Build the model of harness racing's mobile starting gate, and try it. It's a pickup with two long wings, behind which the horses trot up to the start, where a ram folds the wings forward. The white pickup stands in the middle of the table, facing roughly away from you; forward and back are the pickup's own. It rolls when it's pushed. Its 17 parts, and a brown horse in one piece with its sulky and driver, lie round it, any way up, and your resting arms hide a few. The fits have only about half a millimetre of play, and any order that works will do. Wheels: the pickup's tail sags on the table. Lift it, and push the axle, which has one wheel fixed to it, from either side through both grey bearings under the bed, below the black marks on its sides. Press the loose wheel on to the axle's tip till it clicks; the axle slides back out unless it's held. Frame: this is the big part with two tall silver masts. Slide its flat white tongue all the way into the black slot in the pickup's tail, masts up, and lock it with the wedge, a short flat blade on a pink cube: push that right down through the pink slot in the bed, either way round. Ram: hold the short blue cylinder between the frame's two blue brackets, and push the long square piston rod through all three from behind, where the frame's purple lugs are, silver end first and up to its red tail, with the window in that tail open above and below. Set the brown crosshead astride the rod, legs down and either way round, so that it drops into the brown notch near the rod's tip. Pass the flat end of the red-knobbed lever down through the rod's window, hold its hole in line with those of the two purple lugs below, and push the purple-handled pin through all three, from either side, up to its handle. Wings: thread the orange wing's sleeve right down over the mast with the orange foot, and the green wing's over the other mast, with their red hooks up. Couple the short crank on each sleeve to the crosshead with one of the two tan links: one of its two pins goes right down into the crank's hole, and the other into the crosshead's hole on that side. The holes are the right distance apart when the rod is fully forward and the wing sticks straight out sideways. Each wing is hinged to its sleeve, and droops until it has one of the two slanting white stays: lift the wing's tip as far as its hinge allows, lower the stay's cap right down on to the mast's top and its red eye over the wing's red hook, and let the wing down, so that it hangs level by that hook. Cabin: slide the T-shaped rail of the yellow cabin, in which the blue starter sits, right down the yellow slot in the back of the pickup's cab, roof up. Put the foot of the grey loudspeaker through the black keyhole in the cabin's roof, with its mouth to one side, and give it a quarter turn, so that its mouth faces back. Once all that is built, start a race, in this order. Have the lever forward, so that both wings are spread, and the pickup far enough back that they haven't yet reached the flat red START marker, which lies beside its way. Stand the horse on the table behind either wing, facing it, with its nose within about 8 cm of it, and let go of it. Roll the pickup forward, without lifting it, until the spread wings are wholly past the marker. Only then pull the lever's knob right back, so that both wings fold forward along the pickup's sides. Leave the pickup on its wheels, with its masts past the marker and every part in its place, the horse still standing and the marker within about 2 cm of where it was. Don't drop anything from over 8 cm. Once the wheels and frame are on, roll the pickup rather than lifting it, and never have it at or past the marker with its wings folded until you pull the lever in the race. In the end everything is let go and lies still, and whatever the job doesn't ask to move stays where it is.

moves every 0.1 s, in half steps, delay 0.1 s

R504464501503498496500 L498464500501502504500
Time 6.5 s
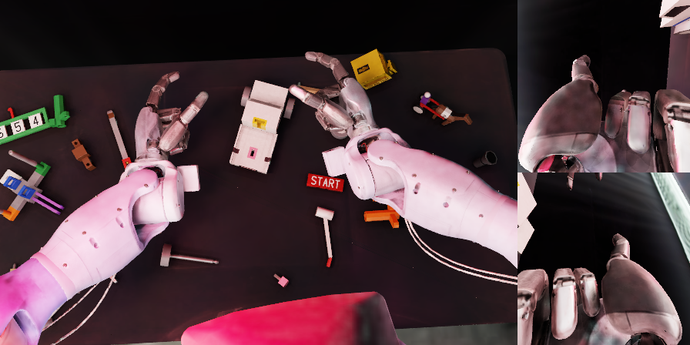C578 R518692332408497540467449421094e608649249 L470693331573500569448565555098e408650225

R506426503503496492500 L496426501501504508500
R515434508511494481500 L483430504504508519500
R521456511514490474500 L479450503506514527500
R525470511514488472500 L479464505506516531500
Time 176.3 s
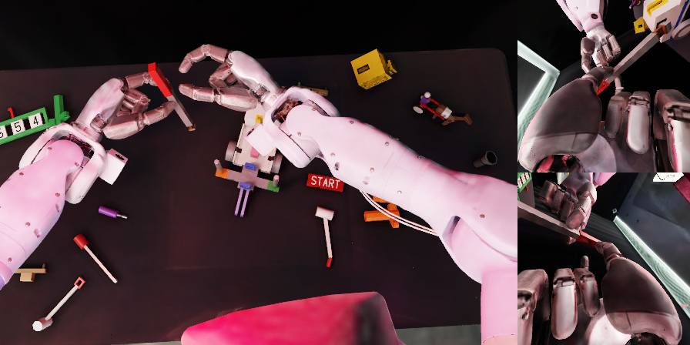C578 R470674325400500494506470405030e581652261 L463681322598517514481534592011e402637225

L502498500499500496491
L504496503497498494491
L504496501497500492491
L504494501499500492491
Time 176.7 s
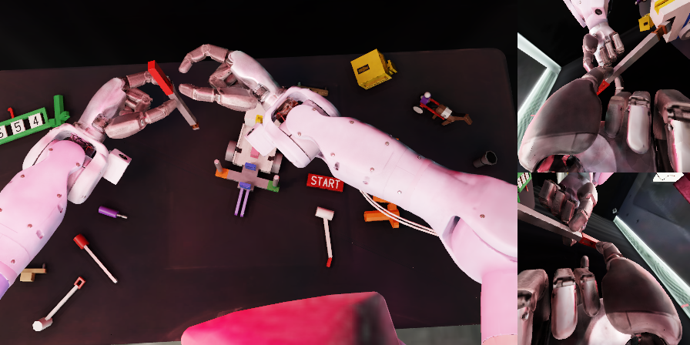C578 R470674325400500494506470405030e581652261 L464680322598512514482537591011e402640224

L504494503499498492491
L504494503499500492491
L504494501499500492491e503518492
L506494501499500494491e501520490
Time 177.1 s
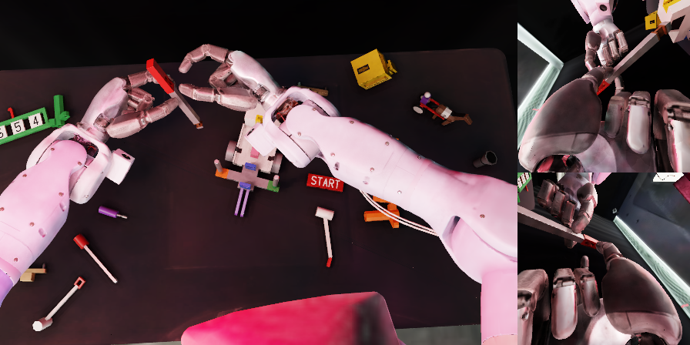C578 R470674325400500494506470405030e581652261 L465679323599506515484538591011e402641224

L504498501497500494491
L504496501499498494491
hold
hold
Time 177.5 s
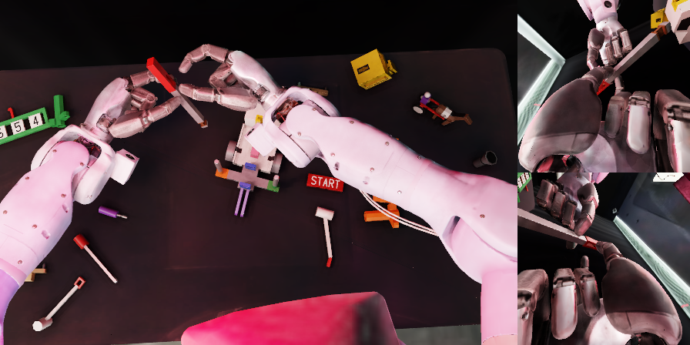C578 R470674325400500494506470405030e581652261 L466678323599502515485540590011e403644223

hold
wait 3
R494500499
R488500498
R488500496
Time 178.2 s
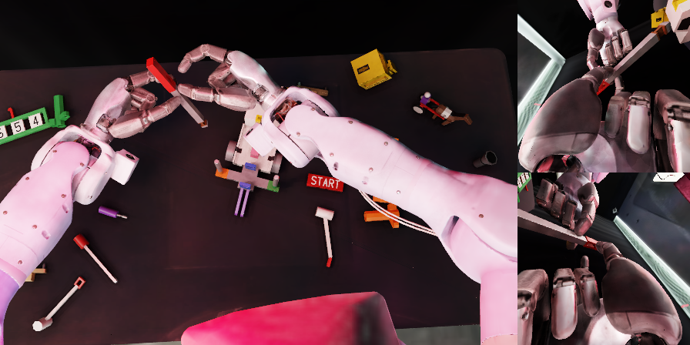C578 R469674325400500494506470405030e580652261 L466678323599502515485540590011e403644223

R490500499
R490500499
R490500499
R490500499
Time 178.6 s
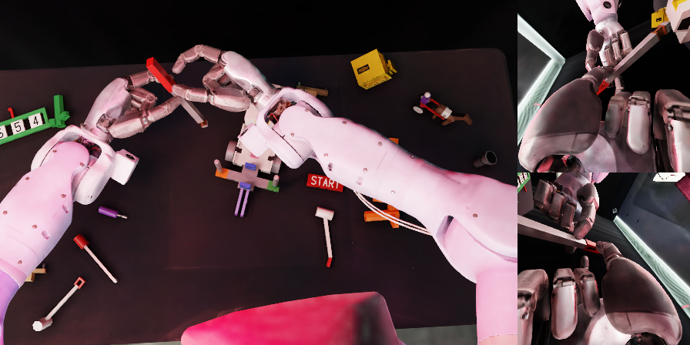C578 R467674325400500494506470405030e579652262 L466678323599502515485540590011e403644223

R492500497
R494500497
R494500499
R492502499
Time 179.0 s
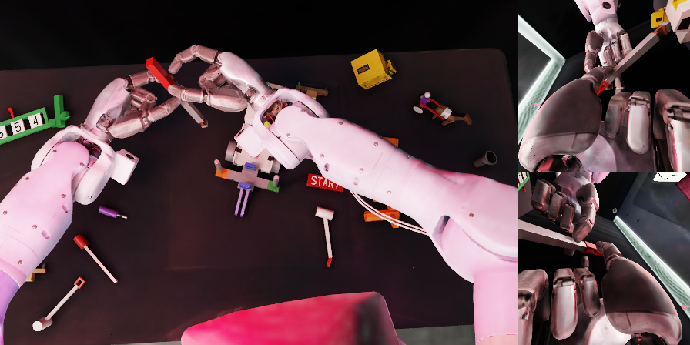C578 R466674325400500494506470405030e577652262 L466678323599502515485540590011e403644223

R492502499
R492500497
R492500497
R494502497
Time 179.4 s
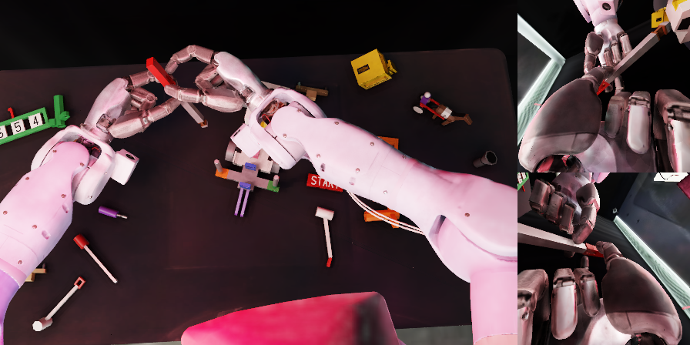C578 R464674325400500494506470405030e576652262 L466678323599502515485540590011e403644223

R494502499500498498494
R494500499500498498494
R494500497
R496502497500500500475
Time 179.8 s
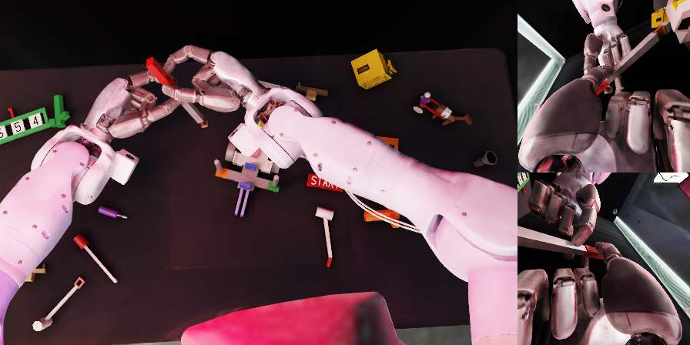C578 R463674325400501493506470405026e575652262 L466678323599502515485540590011e403644223

R498500500502500500475
R500502500500500500487
R500502500500500500487
R500502500500500500487
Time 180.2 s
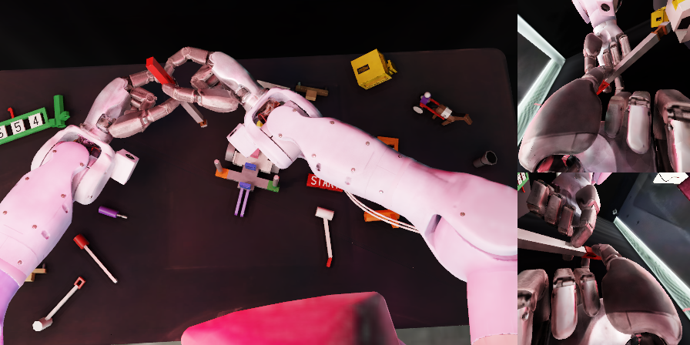C578 R463674325400501493506471405015e575652262 L466678323599502516485540590010e403644223

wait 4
L500500500500502500514
L500500500500502500514
L500498500500500500511
hold
L498502502
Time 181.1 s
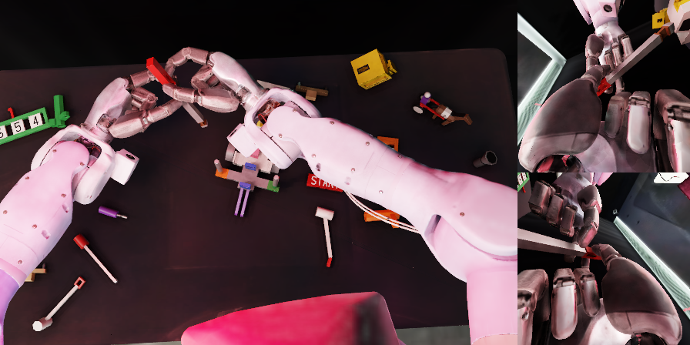C578 R463674325400501493506471405015e575652262 L466678322599502515486540591020e403644223

hold
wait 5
L488500498
L478500497
L474498495
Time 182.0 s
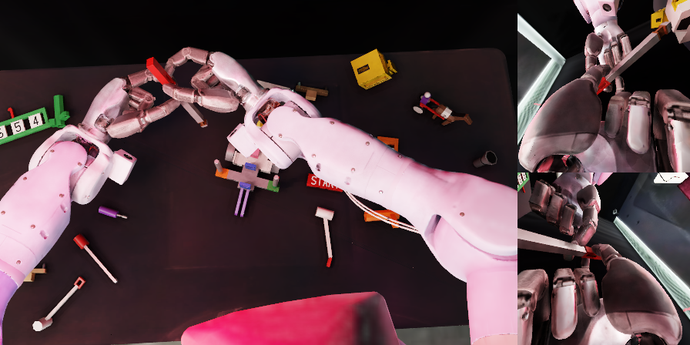C578 R463674325400501493506471405015e575652262 L464678323599502515485540590020e402643222

L475496491502502502500
L486488484503506506500
L497484479505510509500
L499484478505510509500e488498482
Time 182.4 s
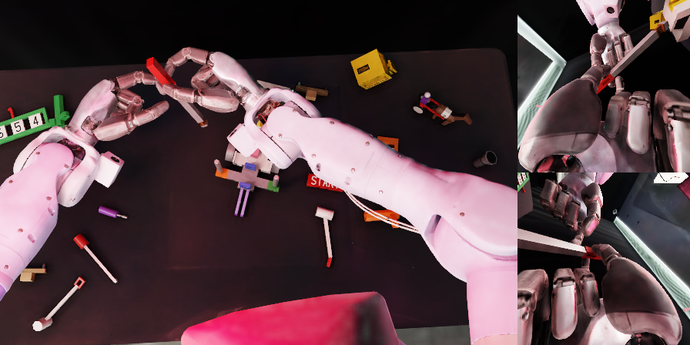C578 R463674325400501493506471405015e575652262 L461676320599505512487538591020e401642220

L498486484505508507500e492504483
R511502493491494495490 L497496492
R522506489481486489490
R527506492481484489490
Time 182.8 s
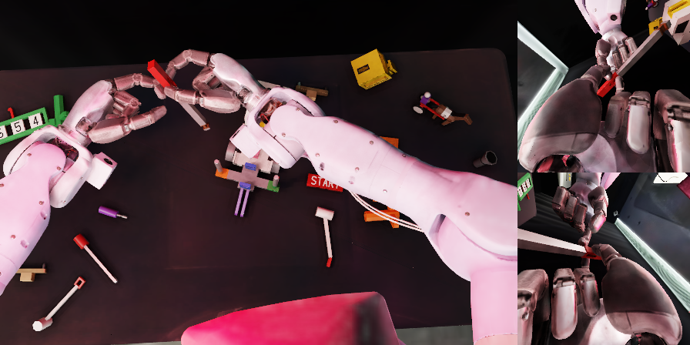C578 R464674323401503489509466406015e577651262 L460674317599509508489535593020e399641218

R524506489481484489490
R517504492485490492490 L505496491501504504500
R511502493491494495490 L510488483503508506500
R509502493493494495490 L513484482505508509500
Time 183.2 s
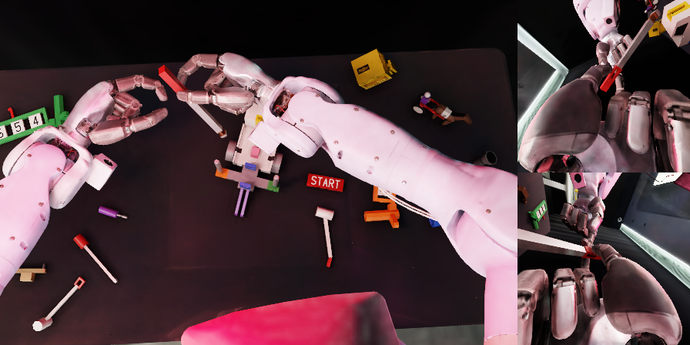C578 R469675321402508479515454412015e581648263 L461673316599510506491534593020e399641217

R509502495493494495490 L513484482507508509500e494500487
R509502495492494497490 L511484481507508509500e494502487
R506502497 L508492487503506506500
R506502497496496497490 L506490487503506506500
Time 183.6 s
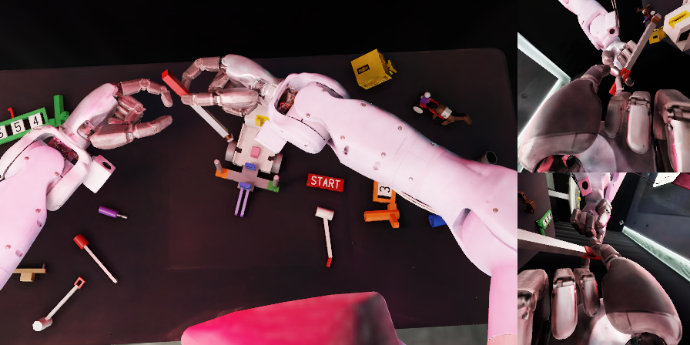C578 R470676320404509475517450415015e582646263 L464670312599516501494530595020e397640215

R507502493495496495490 L511484481505508509500
R509502493493496495490 L511484481507508509500
R509502493492494497490 L511484481507508509500
R509502495492494497490 L511484481505510509500
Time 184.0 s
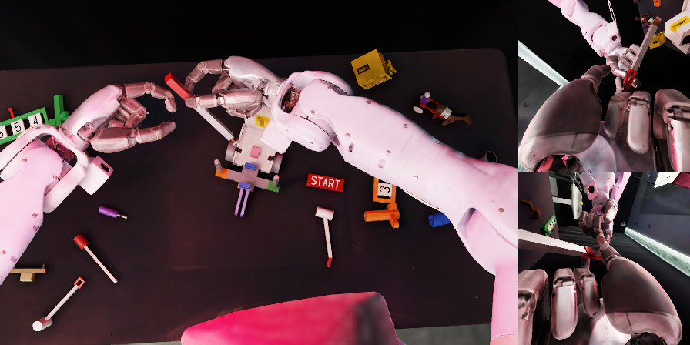C578 R472676319405511471519446418015e584645263 L466667308597523496498526597020e396638214

R509502493492496497490 L511484481507510511500
R509502491494496497490 L511484479509508511500
R509502491495494495490 L509484479507508511500
R509502493493494495490 L509486481507508511500
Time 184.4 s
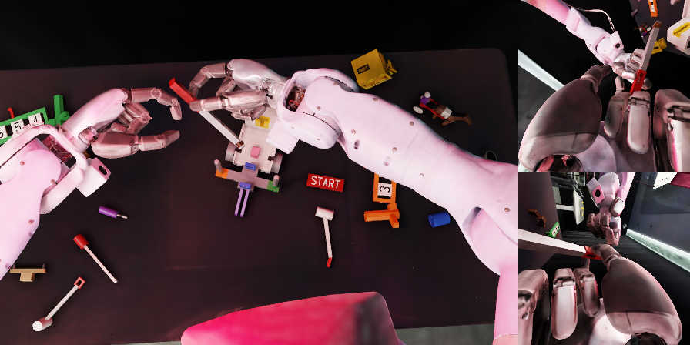C578 R474676317406512467520441422015e585644263 L469664303595530490503521598020e394635212

R507500495494496497490 L508488485505506509500
R507502493494496497490 L508488485507506511500
R508502489492494497490 L510486483508508513500
R510502489492494497490 L511484481510510513500
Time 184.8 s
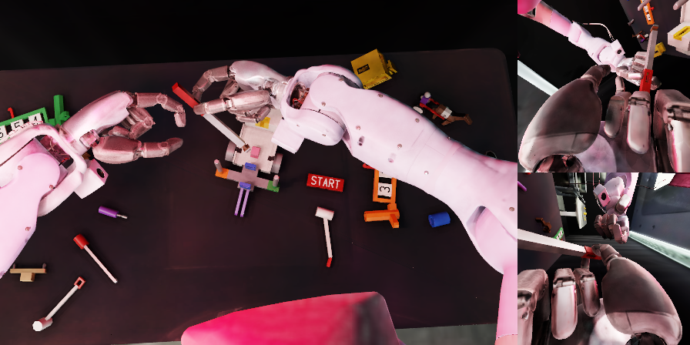C578 R476677315408513463522437425015e586643263 L471662300591539487507517598020e393633211

R509502491495496495490 L511484481509510511500
R510502489493496495490 L510484483510510513505
R510502485490494497490 L511484481512510518505
R510502485493492495490 L511484481512508516500
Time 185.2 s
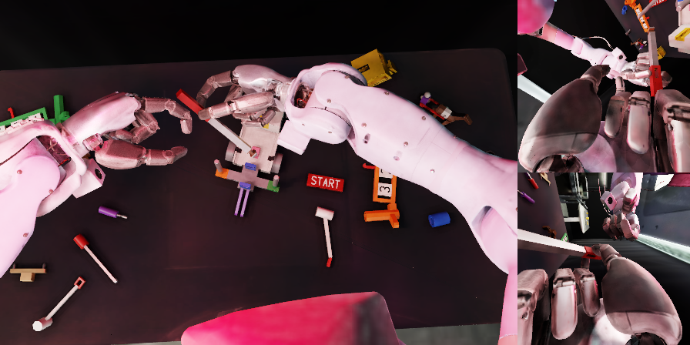C578 R478677313410513458523432430015e587642263 L473659295586549484513510599023e392630210

R513502482491492495490 L511486481514510518500
R515502480489492494490 L513488482515512522500
R515504478489492492490 L512496483519512525500
R515504478489492494490 L512502487521512525500
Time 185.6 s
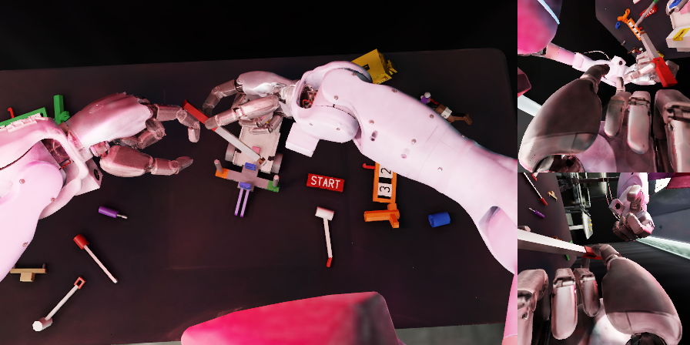C578 R480678309413514452524427436015e589641263 L476657291575563483520502598024e392628209

R515504478489492494490 L511508491521512525500
R513502478491492495490 L513514494521510525500
R513502476491492495490 L510514499523510525500
R513504478491492495490 L510512503523510523500
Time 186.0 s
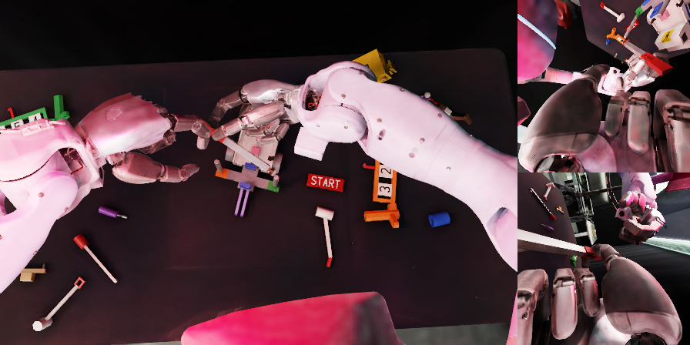C578 R483678304417514446524421444015e591640263 L478660289560579489529491595024e392626210

R508502487494494497490e501478504 L506506501512506514500
R508500487494496497490e501476506 L506508503511504512500
R508500485495496495490 L505514507516504516500
R508502485495494495490 L505512505514504514500
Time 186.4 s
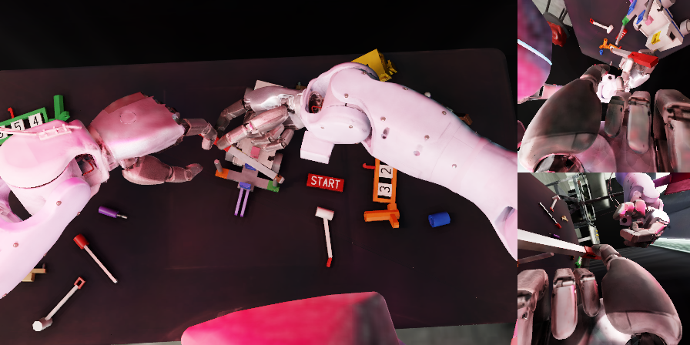C578 R485679300420513442524418449015e592637263 L479662290549587497535484592024e392626211

R508500487494494497490 L506512503509504509500
R508502487494496497490 L505512505507502507500
R508502487494496497490e501478504 L505512505507502507500
R506500489494498497490e499472506 L506510503505502505500
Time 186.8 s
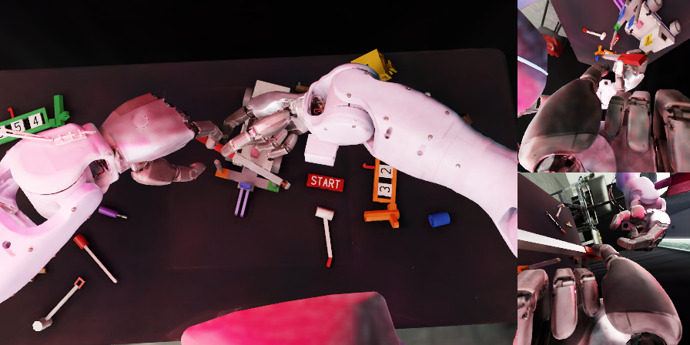C578 R487679297422513438524415453015e593636263 L480665291543590502538480590024e393626213

R505498493496498497490 L506510501
R505500493496498499490 L504510501
R505502493496498499490 L504508501502500502500
R505502491496496497490 L504508501
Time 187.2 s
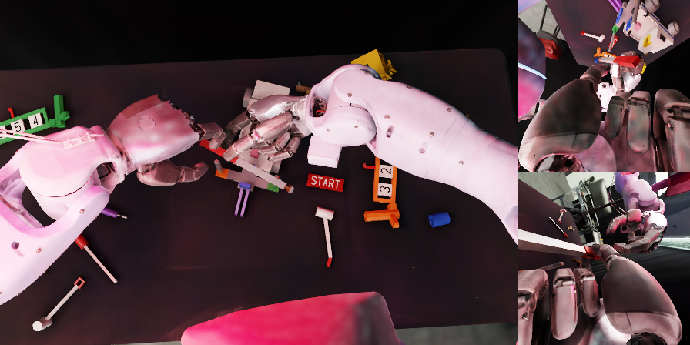C578 R488679295424512437523413456015e593632263 L481667291541591503539479590024e393626213

R503500492e495478505 L504508501
R503500494e495474505 L502506500
R503500494498498500490 L502504500502500500500
R503500494 L502506500
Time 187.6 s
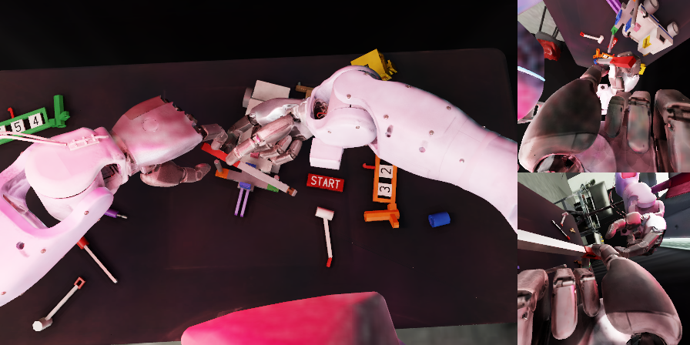C578 R489679294425512435523412458015e592629264 L482669291540591504539478589024e393627214

R503500494498498498490 L502506500
R503500494 L504506501
R503500494496498499490e496482503 L504506501
R505500495e493478505 L502506500
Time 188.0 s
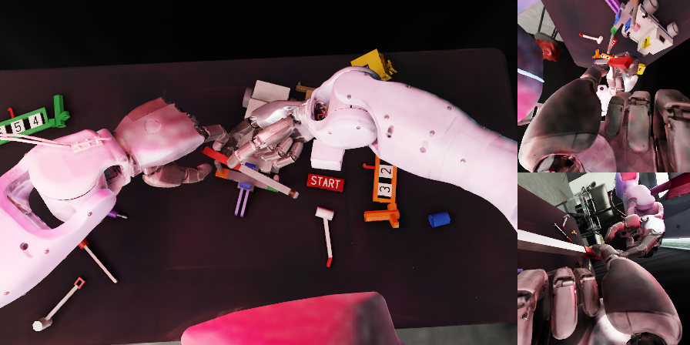C578 R489679293426511434523412459015e592629264 L482670291540591505539478589024e394627214

R503498494498498498490 L502506500
R503500494 L504508501500500502500
R503500492496498499490 L504508501
R503500496 L502504500
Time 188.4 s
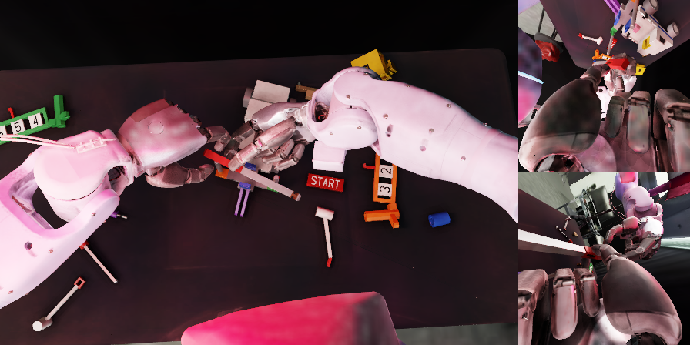C578 R490679291427511433523411461015e592626265 L483671292540592505540478589024e394627215

hold
Re496488503
Re496488503
hold
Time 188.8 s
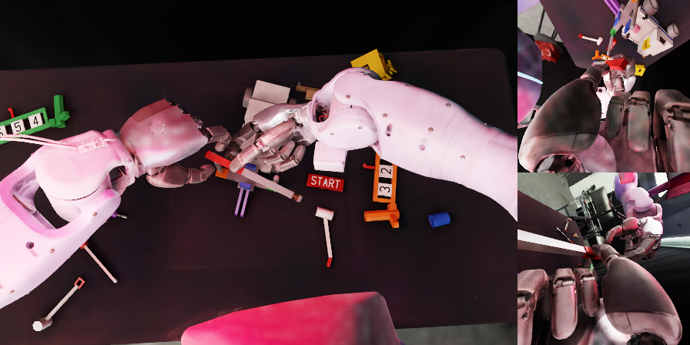C578 R490680291427510432523410462015e591625265 L483672292540592505540478589024e394628215

hold
hold
hold
hold
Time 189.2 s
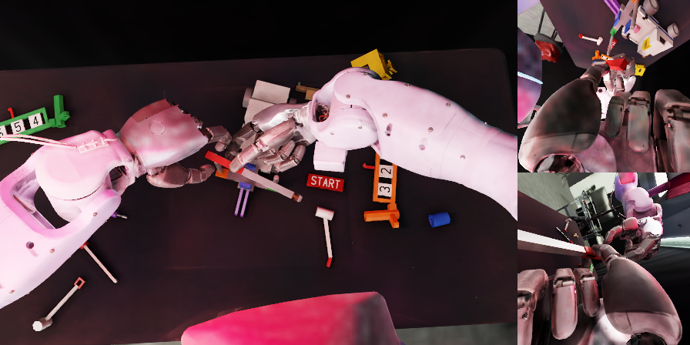C578 R490680291427510432523410462015e591625265 L483672292540592505540478589024e394628215

hold
hold
L502506500
L504510501
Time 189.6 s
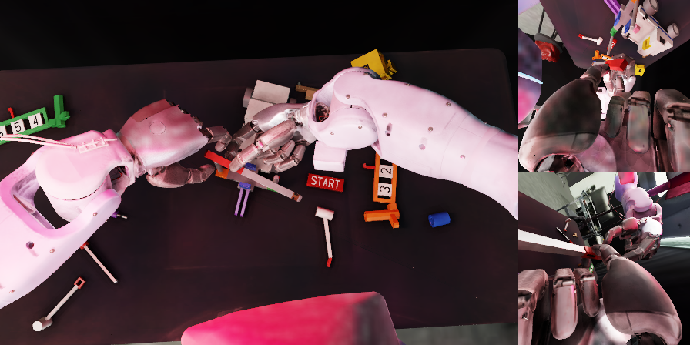C578 R490679291427510432523410462015e591625265 L483672292540592505540478589024e394628215

L504512499
L504510499502500502500
L504508501
L504508501
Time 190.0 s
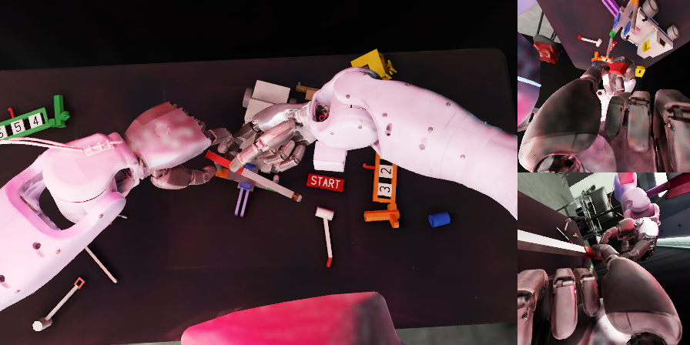C578 R490679291427510432523410462015e591625265 L484674292539592505540478589024e394628215

L504508501
L504506501
L502504500
L502506498
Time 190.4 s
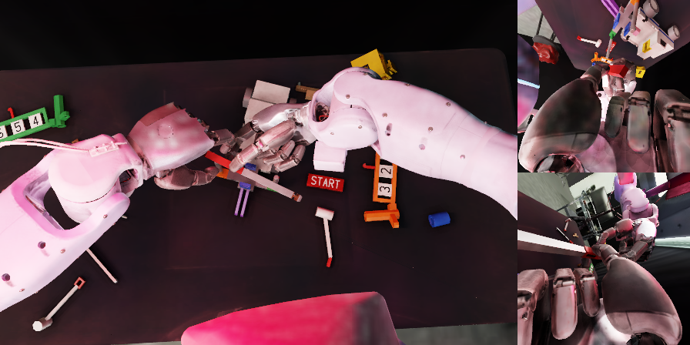C578 R490679291427510432523410462015e591625265 L484675292539592505540478589024e395629216

L504506499
L504506501
L502506500
L502506500
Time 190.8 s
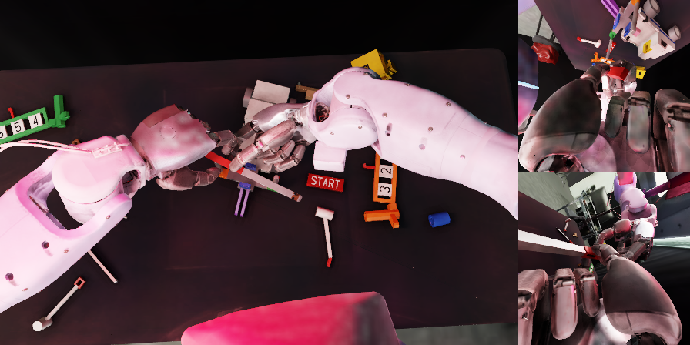C578 R490679291427510432523410462015e591625265 L485677292539592505540478589024e395629216

L504506501502500502500
L504506501502500502494
L502506498500500500494
L502504500
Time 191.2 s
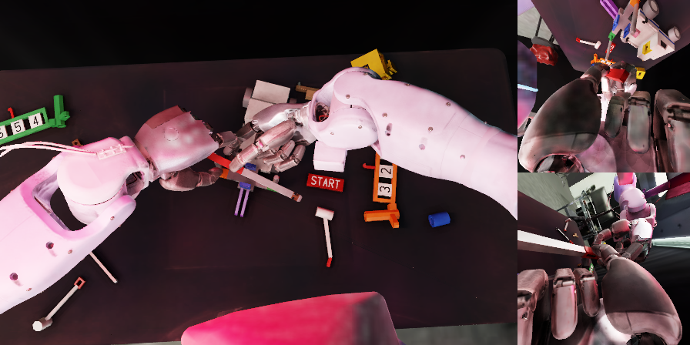C578 R490679291427510432523410462015e591625265 L485678292538592506540478589022e395630217

L502502500500500500481
L500500500500500500480
L500500500500500500491
L500500500500500500491
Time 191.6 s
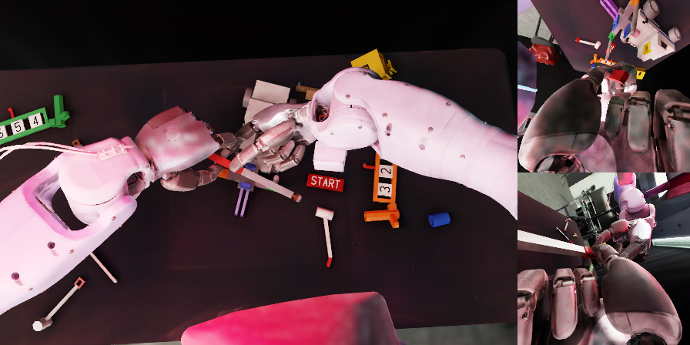C578 R490679291427510432523410462015e591625265 L486678292538592506540478589011e395630217

L500500500500500500491
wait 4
R500502500500500498516
R500500500500500498516
R500500500500500500514
hold
hold
